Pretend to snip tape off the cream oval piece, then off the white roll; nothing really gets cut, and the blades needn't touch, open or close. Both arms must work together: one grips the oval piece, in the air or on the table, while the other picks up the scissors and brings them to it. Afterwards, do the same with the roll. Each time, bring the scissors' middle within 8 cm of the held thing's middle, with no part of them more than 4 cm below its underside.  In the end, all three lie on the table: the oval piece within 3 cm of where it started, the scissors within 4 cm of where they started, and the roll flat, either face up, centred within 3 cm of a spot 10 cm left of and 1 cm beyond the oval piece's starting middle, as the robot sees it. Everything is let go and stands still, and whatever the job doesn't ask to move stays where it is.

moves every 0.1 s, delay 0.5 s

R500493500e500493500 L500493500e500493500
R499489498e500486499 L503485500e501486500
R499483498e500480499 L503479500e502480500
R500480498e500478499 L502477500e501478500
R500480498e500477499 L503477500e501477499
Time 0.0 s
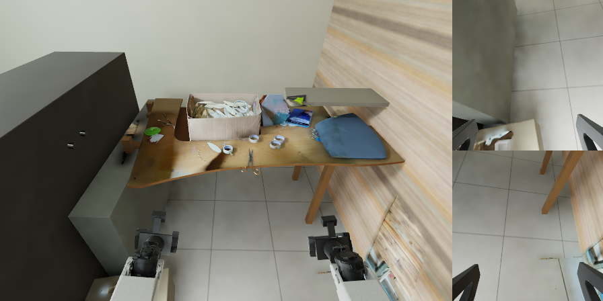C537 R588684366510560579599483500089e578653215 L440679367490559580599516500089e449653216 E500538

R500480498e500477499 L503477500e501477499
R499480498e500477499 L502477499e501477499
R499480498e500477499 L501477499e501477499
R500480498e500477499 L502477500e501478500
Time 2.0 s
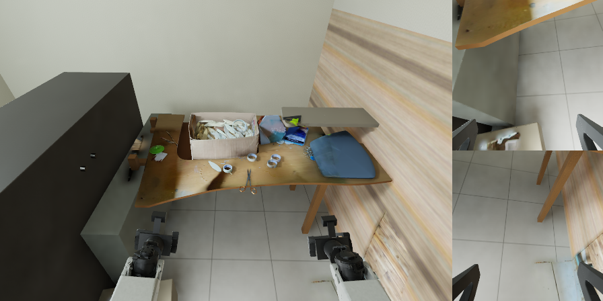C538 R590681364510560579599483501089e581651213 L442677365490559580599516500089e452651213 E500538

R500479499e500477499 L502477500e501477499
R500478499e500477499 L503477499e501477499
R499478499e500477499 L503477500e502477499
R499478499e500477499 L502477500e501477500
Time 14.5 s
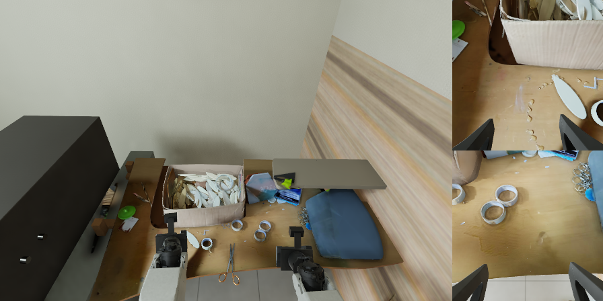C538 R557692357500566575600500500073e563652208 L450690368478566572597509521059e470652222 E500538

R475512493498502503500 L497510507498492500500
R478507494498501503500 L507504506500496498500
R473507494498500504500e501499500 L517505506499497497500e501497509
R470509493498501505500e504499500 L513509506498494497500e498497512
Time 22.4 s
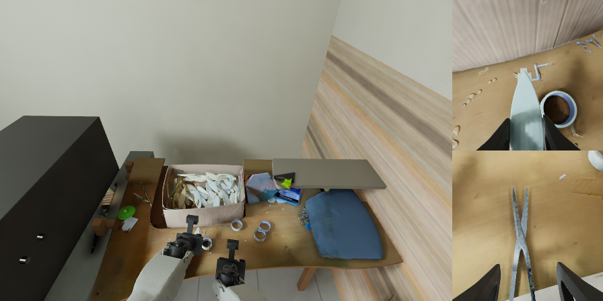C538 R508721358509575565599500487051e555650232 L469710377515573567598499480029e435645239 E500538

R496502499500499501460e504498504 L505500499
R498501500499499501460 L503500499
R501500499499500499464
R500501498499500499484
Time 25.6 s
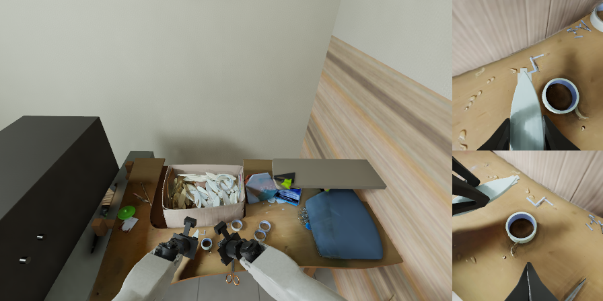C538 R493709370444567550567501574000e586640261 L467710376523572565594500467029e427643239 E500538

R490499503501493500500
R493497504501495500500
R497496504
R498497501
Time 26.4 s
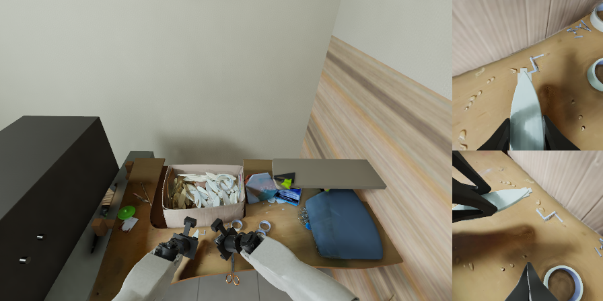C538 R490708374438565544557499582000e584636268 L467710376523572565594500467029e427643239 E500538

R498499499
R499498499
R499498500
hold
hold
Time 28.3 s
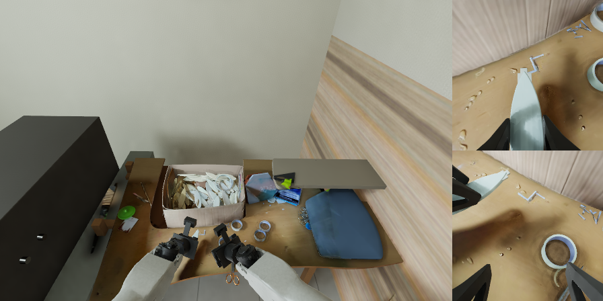C538 R496709367459569560582499557069e583644252 L467710376523572565594500467029e427643239 E500538

R502502476496518500500
R501501478496517501500e468504469
R501500482497514501500e471502474
R500499486498511501500
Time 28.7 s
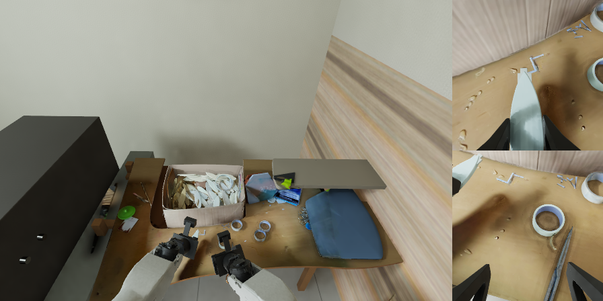C538 R500709361475571566594500535069e577649240 L467710376523572565594500467029e427643239 E500538

R499500491499506501500
R500499493499506500500
R505498495499507500500
R503497495499508501500
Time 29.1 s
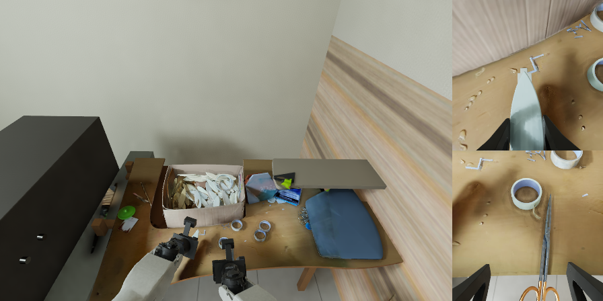C538 R503711353493574567600500510069e568651229 L467710376523572565594500467029e427643239 E500538

R500497493499507500500
R499499494499504500500e495498496 Le500499499
R500499494499505501500
R504498497500505500500
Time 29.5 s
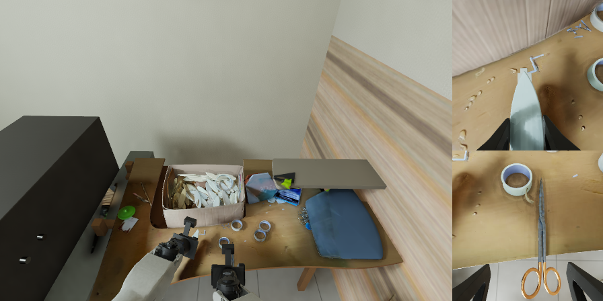C538 R504711349501575566600499500069e562652223 L467710376523572565594500467029e427643239 E500538

R501498499
R499498499
hold
hold
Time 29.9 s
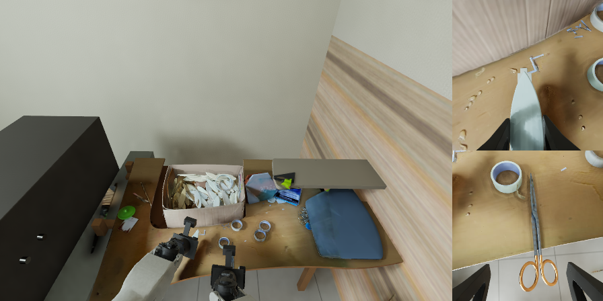C538 R505711347507576565600499490069e558652221 L467710376523572565594500467029e427643239 E500538

hold
R503501513500498500460
R505504525501496500460
R509507536502496499471
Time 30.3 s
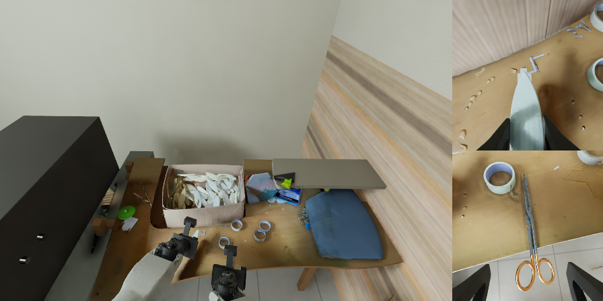C538 R506711347508576565599499488069e557652221 L467710376523572565594500467029e427643239 E500538

R513507537503497499492
R509505527502497499500
R506508518
R504511513501498499500
R503512510500497500500
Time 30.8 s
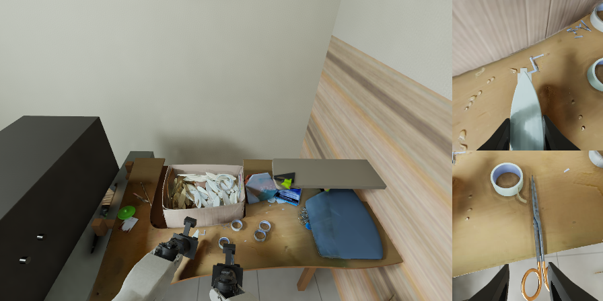C538 R505713353505575566600500493025e558651226 L467710376523572565594500467029e427643239 E500538

R502506507
R504505506
R503505506
R501506504
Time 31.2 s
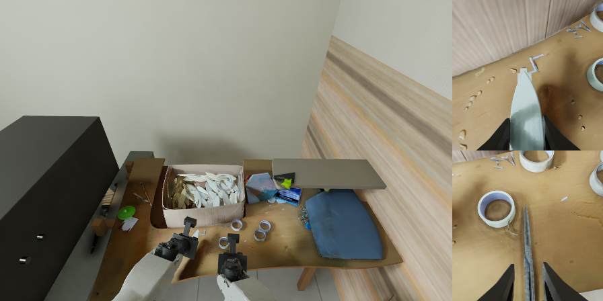C538 R508717363504574568600500495025e559650235 L467710376523572565594500467029e427643239 E500538

R500505502e505497508
R499504501e506497507
R501503503
R505503503
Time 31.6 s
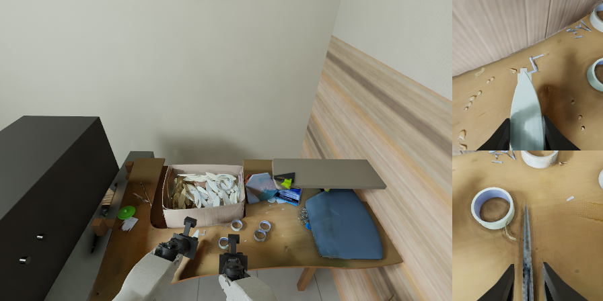C538 R509720364502574567600500497025e560649237 L467710376523572565594500467029e427643239 E500538

R504502502
R502501502
R502501502
R502500501
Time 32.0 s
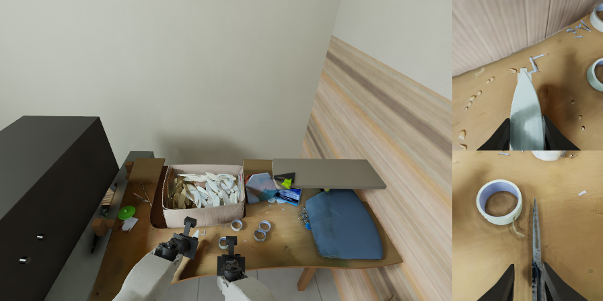C538 R506722364501574567600500498025e560649239 L467710376523572565594500467029e427643239 E500538

R502500500
R502500500
Re504498503
hold
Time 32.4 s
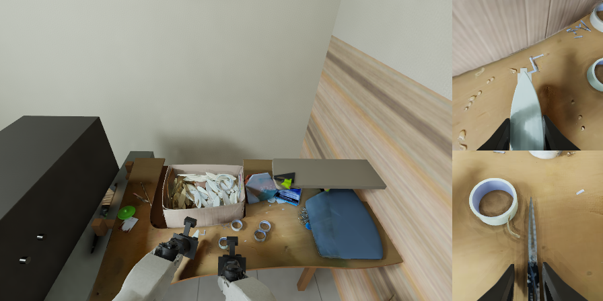C538 R507723364501574567600500498025e560649240 L467710376523572565594500467029e427643239 E500538

R505499502
R503499501
R502499501
R502499501
R502499501
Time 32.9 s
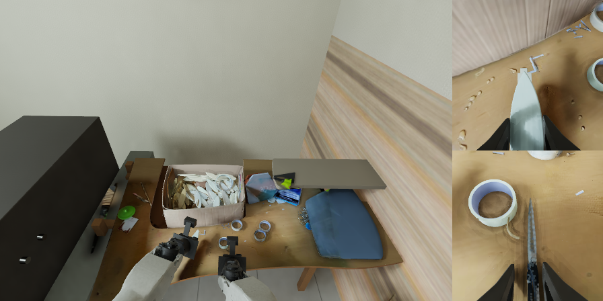C538 R508724364501574567600500498025e561649240 L467710376523572565594500467029e427643239 E500538

R502499501
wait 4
R500500500
R500501499
R500501500
R500502499
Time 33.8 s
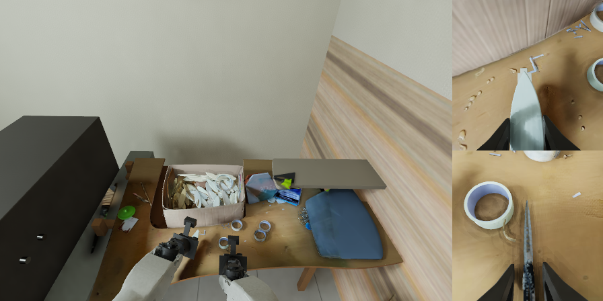C538 R508723365502574568600500497025e561648241 L467710376523572565594500467029e427643239 E500538

R500502499500500500475
R500502498500500500475
R502501498500500499488
R500501498500500499492
R501501498500500499492
R501501499499500500492
R501492499
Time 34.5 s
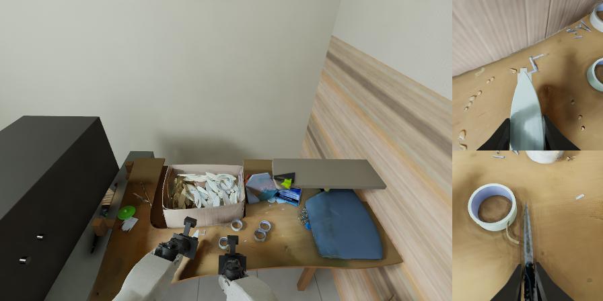C538 R508723365501573568600500498009e561648241 L467710376523572565594500467029e427643239 E500538

R500482498
R498477499502492501492 L501498499503500500490
R496476502504484502492 L502498499505500499490
R502478504504481501492 L503498498506500498490
R504478507504482501492 L503501495505500498490
R499476511505482501492 L503501495505500498490
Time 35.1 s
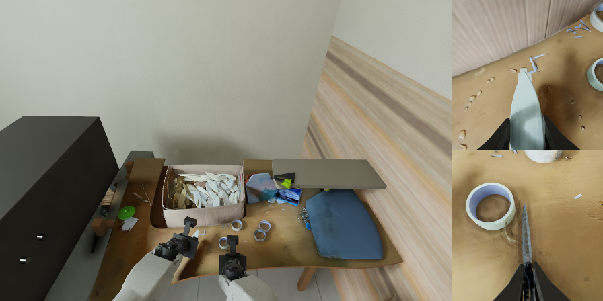C538 R508723365502574568600499498009e563648241 L467710376523572565594500467029e427643239 E500538

R494475514505481502492 L502500496505500498490
R491477516505481502492 L502499498505500498490
R490480516505482502492 L502499497505500498490
R488484516505482501492 L503499497505500498490
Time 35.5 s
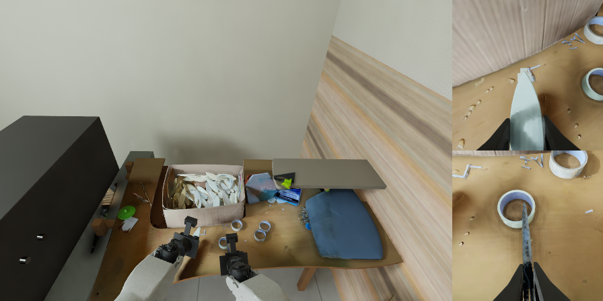C538 R506716363485572568598503520009e573649241 L469708377525567570594501466029e427643238 E500538

R487486516505481501492 L503499497505500498490
R487489516504481502492 L502500497503500499490
R487489518504482502492
R486490518505482502492
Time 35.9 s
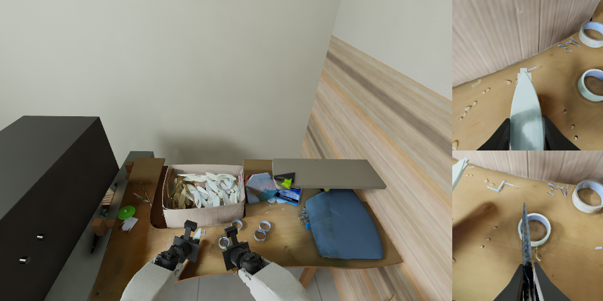C538 R502708368461567564587505548009e585645249 L470708376527560576594500466029e427644235 E500538

R483490516505482502492 L499498500
R483493514504483502492 L499498500
R482493511504486502492
R483493509504489502492
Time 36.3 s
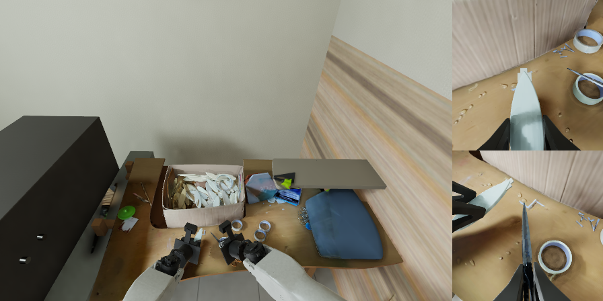C538 R496706371445563554573505569009e589640258 L471708375528556578594500466029e428645233 E500538

R488494505502493501492
R489496502501494501492
R489497501501493501492
R489497502502493501492
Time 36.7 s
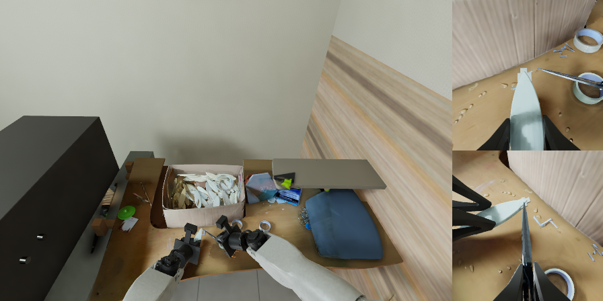C538 R491705376431559542554502584009e587635269 L471708375528556578594500466029e428645233 E500538

R487495503502493501492
R486494503502492501492
R488495502502494501492
R492494502501497501492
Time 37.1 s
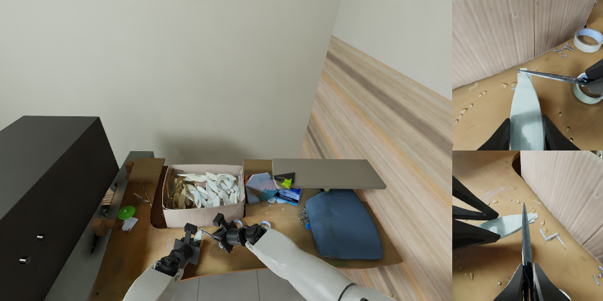C538 R488705377426557535543501590009e582632274 L471708375528556578594500466029e428645233 E500538

R495496500
R496498499
R496498499
R495496499
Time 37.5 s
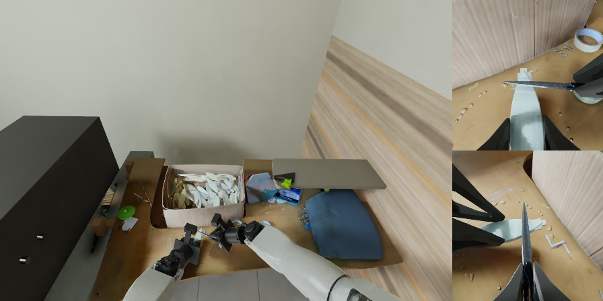C538 R485705378422556529534499594009e579630277 L471708375528556578594500466029e428645233 E500538

R494496499
R495496499
R495496499
R495495499
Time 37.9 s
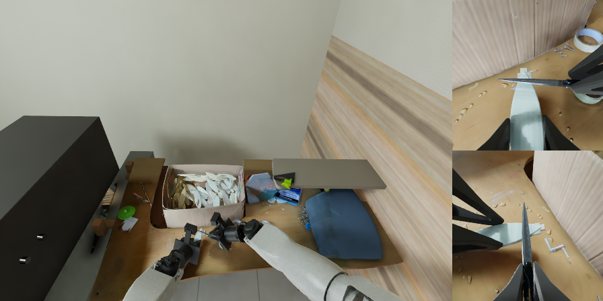C538 R485705378422556529534499594009e579629278 L471708375528556578594500466029e428645233 E500538

R495496499
R495496499
R495496499
R495496499
R510496496500500500492 L498499502499497500490
R525496492 L497500503498494500490
R538500491500501499492 L499500503497492500490
R532505494499502498492 L503500500497496499490
R530505495499502498492 L503501500496495499490
R528499494 L498501503495491499490
R532496493500501500492 L497501506495489499490
R526498497 L504499503497494498490
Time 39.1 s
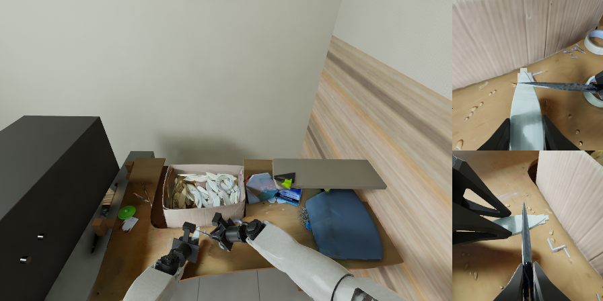C538 R488703376421555528532498595009e583630277 L468708376522557579596501472029e429645233 E500538

R529501497499502499492 L503500503497494499490
R529500495499501499492 L499502505496491499490
R533500492499501499492 L496502507495489499490
R526500496e515500489 L503501503497494499490
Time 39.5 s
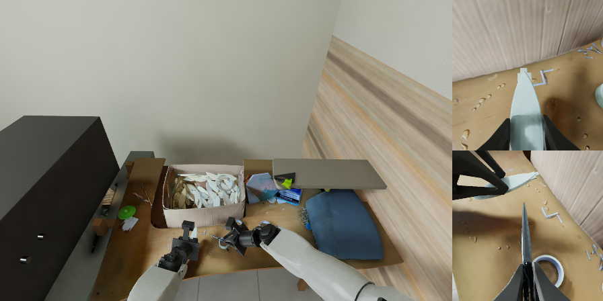C538 R500706374424558529535499594009e593631273 L466708377513561578599500483029e433646233 E500538

R528501497e514500489 L504500506497494499490
R528501494500501499492 L499502507496491499490
R533500492 L497502509495489499490
R525501494 L505499507497494498490
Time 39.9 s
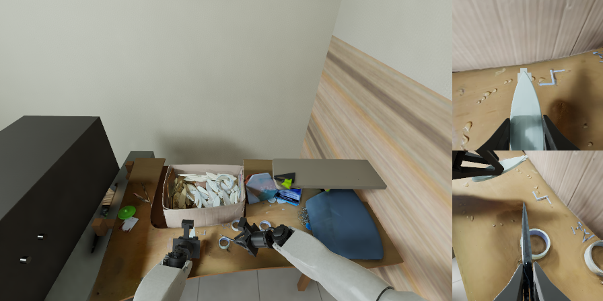C538 R512706373425559530536499593009e601630270 L465710378504565576600499495029e439648234 E500538

R526502495499501499492 L505502508496492498490
R526499496499501499492 L499507509494487499490
R517497497 L500511511493483499490
R510498500 L508509514493484498490
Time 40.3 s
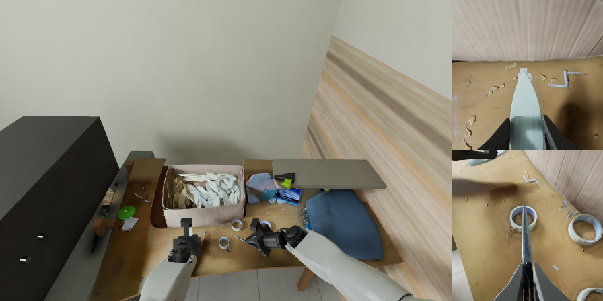C538 R524706372426560531538498592009e608630266 L463712379495569572600499508029e446648237 E500538

R500497500 L511507513494487498490
R495497499 L510505512496490498490
R495498499 L506505507498495498490
R496498499 L502506504
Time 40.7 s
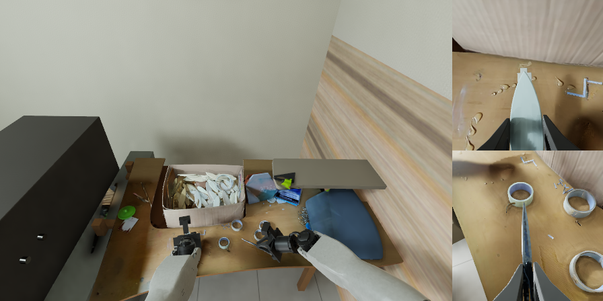C538 R534708370428562531539499592009e614629263 L460716381483574566597500524029e454648242 E500538

R496498499 L498505502
R497498499 L499505501
R497498499 L500501501500500500520
R497498499 L500499501500500500520
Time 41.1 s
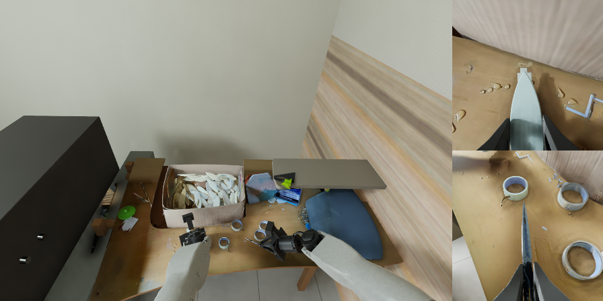C538 R536708370428562532540499592009e616628263 L463720385474579556591501541029e466645252 E500538

R498498500 L501498501501500500518
R499498500 L501498501
R499498500 L501498501
L501497501
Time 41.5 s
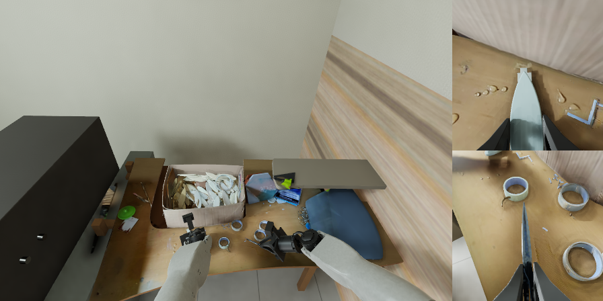C538 R536708370428562532540499592009e616628263 L462722385474579556591501542029e466644254 E500538

L501497501
L504485499501505500526
L507473497502510500526
L514471492503513500515
